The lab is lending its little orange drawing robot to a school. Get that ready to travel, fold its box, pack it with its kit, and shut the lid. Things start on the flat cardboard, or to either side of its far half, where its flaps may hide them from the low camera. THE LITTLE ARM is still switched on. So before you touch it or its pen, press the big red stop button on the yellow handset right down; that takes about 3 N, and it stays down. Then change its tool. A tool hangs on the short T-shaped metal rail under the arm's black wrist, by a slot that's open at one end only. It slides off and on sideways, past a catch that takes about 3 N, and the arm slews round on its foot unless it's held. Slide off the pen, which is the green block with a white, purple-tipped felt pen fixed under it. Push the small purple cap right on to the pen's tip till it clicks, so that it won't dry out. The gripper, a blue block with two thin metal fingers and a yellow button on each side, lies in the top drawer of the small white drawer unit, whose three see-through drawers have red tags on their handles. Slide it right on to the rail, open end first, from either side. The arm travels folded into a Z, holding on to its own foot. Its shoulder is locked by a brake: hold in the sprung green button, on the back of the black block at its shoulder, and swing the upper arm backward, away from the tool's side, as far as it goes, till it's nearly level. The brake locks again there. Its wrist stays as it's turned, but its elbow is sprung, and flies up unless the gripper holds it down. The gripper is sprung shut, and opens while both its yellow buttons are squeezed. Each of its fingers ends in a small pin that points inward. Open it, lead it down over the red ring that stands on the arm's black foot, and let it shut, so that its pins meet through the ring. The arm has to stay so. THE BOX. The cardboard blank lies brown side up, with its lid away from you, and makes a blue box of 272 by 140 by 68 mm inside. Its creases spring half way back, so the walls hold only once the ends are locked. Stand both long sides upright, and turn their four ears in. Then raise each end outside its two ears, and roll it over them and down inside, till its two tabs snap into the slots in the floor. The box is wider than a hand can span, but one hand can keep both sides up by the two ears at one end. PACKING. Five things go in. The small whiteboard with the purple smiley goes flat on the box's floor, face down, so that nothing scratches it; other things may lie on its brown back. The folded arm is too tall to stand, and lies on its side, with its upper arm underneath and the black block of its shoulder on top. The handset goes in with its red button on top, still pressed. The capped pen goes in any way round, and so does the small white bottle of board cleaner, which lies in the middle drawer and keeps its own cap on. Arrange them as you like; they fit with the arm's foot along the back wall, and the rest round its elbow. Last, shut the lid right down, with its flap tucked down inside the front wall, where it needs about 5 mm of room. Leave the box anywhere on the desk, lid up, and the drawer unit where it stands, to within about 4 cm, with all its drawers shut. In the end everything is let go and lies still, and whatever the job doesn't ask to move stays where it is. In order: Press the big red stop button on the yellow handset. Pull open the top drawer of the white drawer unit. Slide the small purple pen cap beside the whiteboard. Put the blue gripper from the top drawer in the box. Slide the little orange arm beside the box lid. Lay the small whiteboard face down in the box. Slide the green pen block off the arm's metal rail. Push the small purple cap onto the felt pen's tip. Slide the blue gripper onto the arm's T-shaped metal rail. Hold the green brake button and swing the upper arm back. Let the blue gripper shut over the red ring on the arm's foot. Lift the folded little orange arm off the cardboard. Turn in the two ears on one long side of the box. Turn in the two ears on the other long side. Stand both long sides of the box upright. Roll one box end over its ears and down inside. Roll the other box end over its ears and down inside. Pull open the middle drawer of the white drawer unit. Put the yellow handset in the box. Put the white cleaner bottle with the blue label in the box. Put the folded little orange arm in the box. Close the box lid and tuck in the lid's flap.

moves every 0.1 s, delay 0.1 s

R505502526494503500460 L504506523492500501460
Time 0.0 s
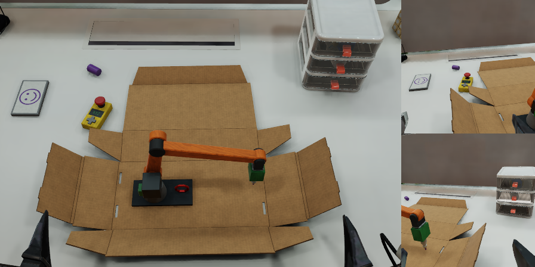C555 R562628309473496596596495527088 L436632311515502599599502485088

R510504553488507500460 L508513547484500502460
R513494565492509500469 L509505558485500502460
R513485567497510500487 L510497561488500501460
R513490567494509500495 L510503561486500501460
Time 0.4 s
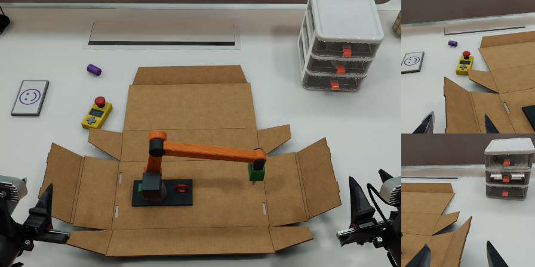C555 R565634329481516597598498520045 L439640327515527595599502484034

R513494567491509501500 L510509559483500502474
R513498566489509501500 L509513557481500502493
R513503565487510501500 L509516556480500502500
R514506565487510500500 L509518555479500503500
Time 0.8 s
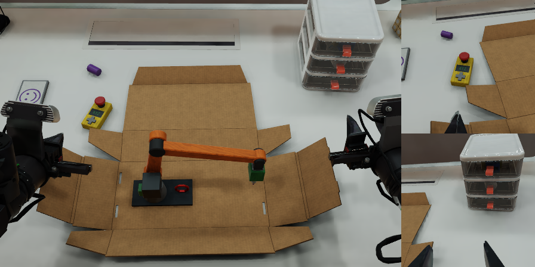C555 R569633355492529595600500509042 L443643351514548586599501484000

R514506564486510500500 L509518554478500503500
R513506563486509501500 L508518553478500503500
R514506563485510501500 L508519552477500503500
R509506536490507501500 L503514528485500502500
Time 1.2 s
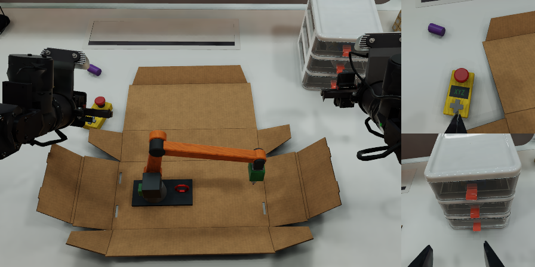C555 R574635382502545589600500497042 L447649375512570571599501483000

R505504508495503500500 L500508504492500500500
R502499499 L499500497
R501495501 L499497500
R500495501 L499498500
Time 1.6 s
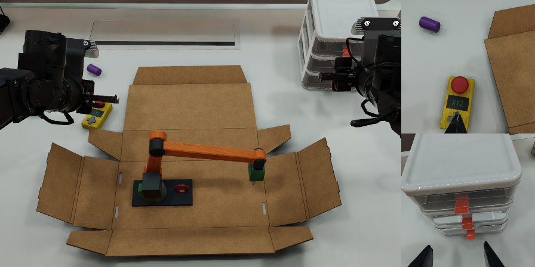C555 R576638387506552585600500493042 L447652379511577563598500483000

R500495501 L499498500
R500496501 L499498500
R500497500 L499498501
R500498500
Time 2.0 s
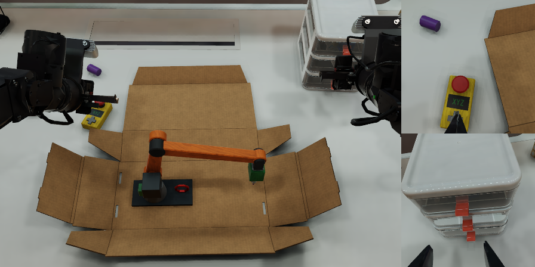C555 R576637388506551586600500493042 L447652379511577563599500483000

hold
hold
hold
R501505513 L502512511
R503512526 L504523522
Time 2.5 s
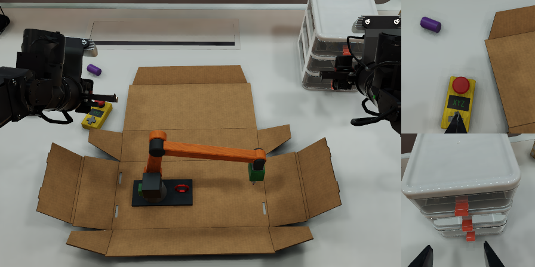C555 R576637389506551586600500493042 L447652380511577563599500483000

R503518528 L504530523
R502519524 L503528519
R502511519 L502520512
R502508514 L501516506
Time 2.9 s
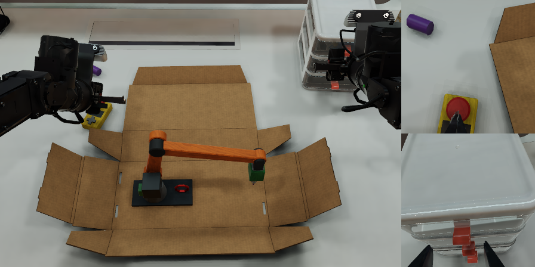C555 R576642398506551586600500493042 L448662387511578562599499483000

R501505507 L500513503
R500503503 L500515501
R500502502500500500460 L499514498
R500502502500500500460 L499513496
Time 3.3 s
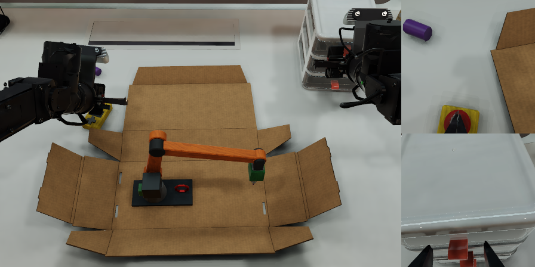C555 R576643400507551586600500492035 L449665389512575565599499483000

R500503501500500500473 L499511496
R500504501500499500485 L499511496
R500503501500500500485 L499511496
R500503500500500500485 L499511496
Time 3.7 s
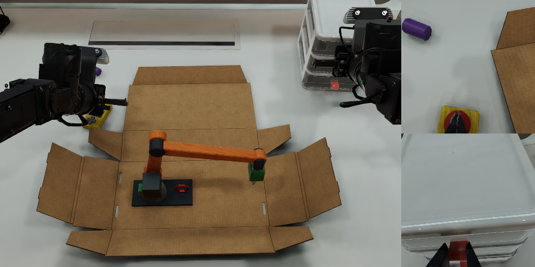C555 R576643401507550586600500492016 L449665389512575565599499483000

R500503500 L499508496
R500503500 L499506496
R500503499 L499506496
R500503499 L499506496
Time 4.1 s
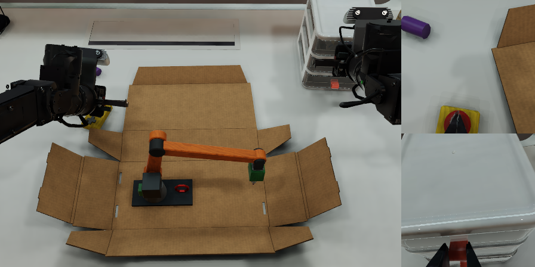C555 R577643401507550586600500492016 L449666389512575565599499483000

R500502499 L499505496
R500502499 L499505496
R500502499 L499505496
R500502499 L499505496
R500502499 L499505496
R500502499 L499505496
R500502499 L499505496
R500502499 L499505496
R500502499 L500505496
R499502492 L499493494
R499502486 L499481491
R498503474 L493477499500504500540
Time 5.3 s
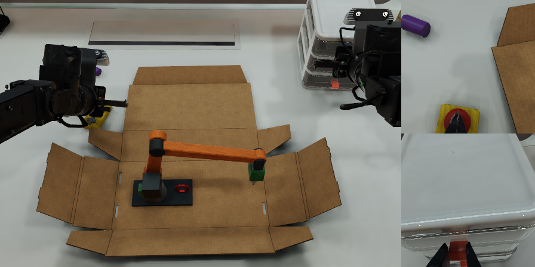C555 R577643400507550587600500492016 L448666388512577563599499483000

R498503466 L489471515506509499540
R497503461 L482476539512517497540
R497503460 L479488552515523497523
R496503460 L477499553514526497510
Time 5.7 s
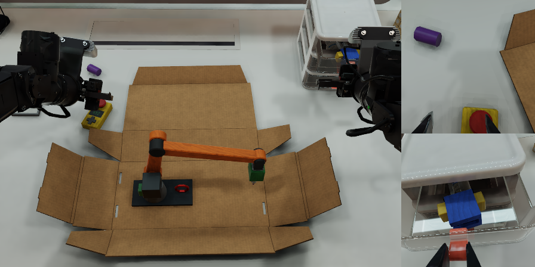C555 R576643387506549587600500493016 L442663393521576562596497471047

R496503460 L478496554515527497500
R495503460 L491488535513519498500
R495502460 L502485514509510499500
R496502476 L508480508507505500500
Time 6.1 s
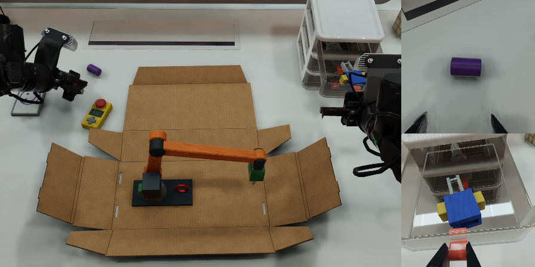C555 R575643371507550587600500492016 L432669406538570560586497450053

R498501492 L509479509507503499500
R498500499499499500525 L505482508506502500500
R498500499499499500525 L502483508506501500500
R499499500500500500519 L502485507506501500500
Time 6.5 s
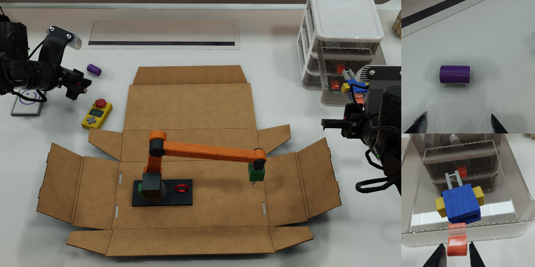C555 R575645366507552585600499492028 L434667407540569560585497447053

R499493503503500501500 L502489505504501500500
R499493503503500501500 L501491503
R499494503 L501494501
R499495502 L501497500
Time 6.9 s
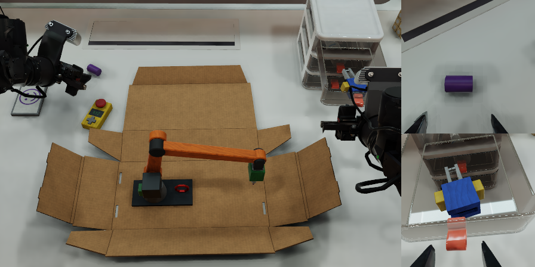C555 R575645366507552585600499492039 L435665408541566563584499446053

R500496501
R500497501
R500497501
R500497501
hold
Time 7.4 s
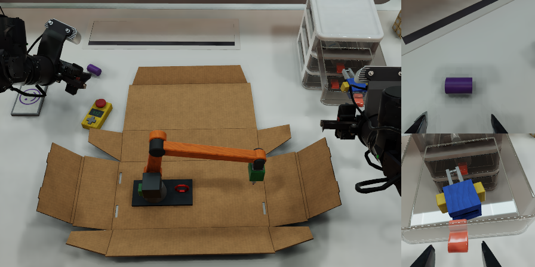C555 R574644367507551586600499492039 L435664408541566563584500446053

hold
hold
hold
R500491497 L505509510500498500500
R500482494 L511517519500497499500
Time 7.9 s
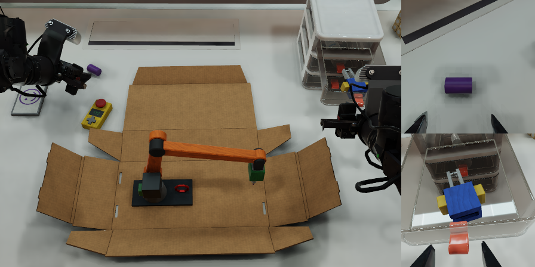C555 R574643367507551586600500492039 L435664409541566563584500446053

R499477492 L510523520499496500500
R499480491 L510526515497497500500
R501489501485497500519 L505518511498497500500
R502495511472494499519 L501514508498498500500
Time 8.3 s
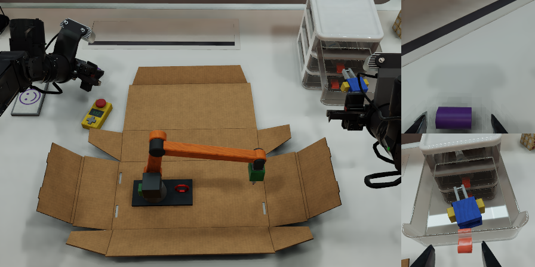C555 R574633365506551586600500493043 L440670416541565565585500447053

R503502513463491499510 L497510504498498501500
R504511508459490499500 L497509500498498501500
R503511505458490500500 L498507499498498500462
R503508504461491500500 L498506500498498500462
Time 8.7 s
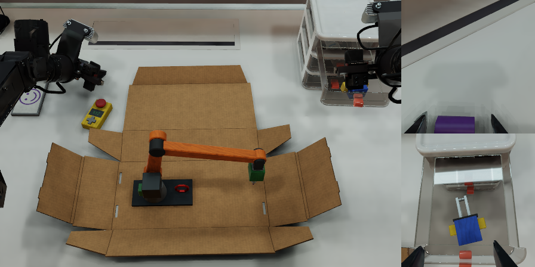C555 R575628375500579561600498502057 L441672418540565565585500447046

R501511494471494500500 L498504500499498500476
R499515483482496500500 L498505500499499501487
R498509486491498500500 L498505500499499501487
R499504494497499500500 L498504499499499501487
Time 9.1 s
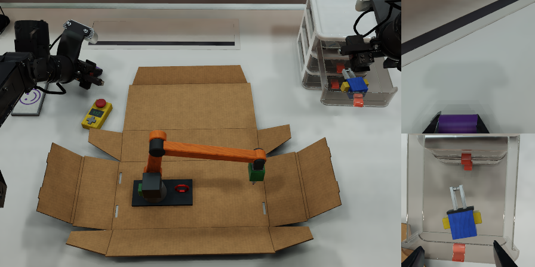C555 R577630376498593536600499508057 L440672418540565565585500448029

R499505496 L499503499
R499504497 L499503499
R499500498 L499503499
R499500498 L499503499
